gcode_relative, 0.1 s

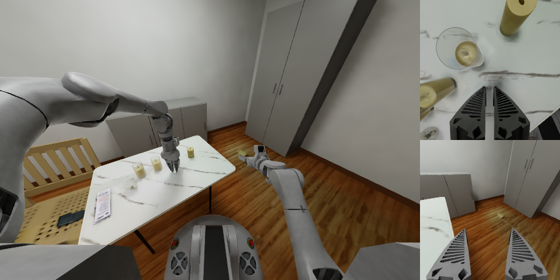R 487 -243 72, 86 -2 -51, -1 -100 2, 119. L 412 248 25, 0 0 -100, -18 -98 0, 21. Base. Camera -117 24 601, 84 0 -55, 0 -100 0

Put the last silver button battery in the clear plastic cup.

T1 G91 G1 X0.0 Y0.0 Z0.0 A0.0 B0.0 C0.0 S118.9
T2 G91 G1 X-0.9 Y-0.4 Z-2.6 A0.0 B0.0 C0.0 S22.2
